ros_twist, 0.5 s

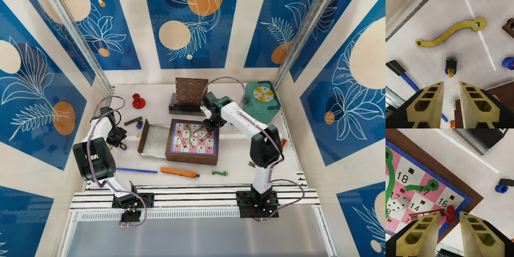R 338 -98 128, 13 7 -99, 48 -88 0, 31. L 292 401 76, 6 8 -99, 85 -53 0, 24. Camera -146 7 973, 50 0 -87, -2 -100 -1

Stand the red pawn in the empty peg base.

right_twist: {linear: {x: 0.012, y: -0.013, z: 0.066}, angular: {x: 0.00, y: 0.00, z: -0.02}}
right_gripper: {position: 0.000}
left_twist: {linear: {x: 0.000, y: 0.000, z: 0.000}, angular: {x: 0.00, y: 0.00, z: 0.00}}
left_gripper: {position: 0.024}
